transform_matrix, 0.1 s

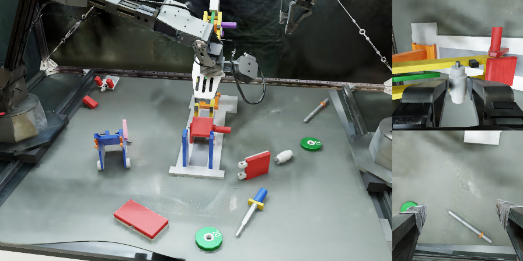R 209 -191 276, -3 36 -93, 99 11 1, 66. L 86 -5 132, 49 -1 -87, -87 1 -49, 21. Camera -745 -87 587, 82 11 -56, 13 -99 0
right matrix: -0.105 0.994 -0.033 0.209 0.928 0.110 0.355 -0.191 0.357 0.006 -0.934 0.276; gripper: 0.066
left matrix: -0.012 -0.871 0.491 0.086 -1.000 0.010 -0.005 -0.005 -0.001 -0.491 -0.871 0.132; gripper: 0.021

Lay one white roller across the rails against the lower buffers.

right matrix: -0.509 0.844 -0.170 0.175 0.737 0.530 0.419 -0.123 0.444 0.088 -0.892 0.280; gripper: 0.067
left matrix: 0.003 -0.867 0.498 0.089 -1.000 -0.005 -0.003 -0.004 0.005 -0.498 -0.867 0.133; gripper: 0.000
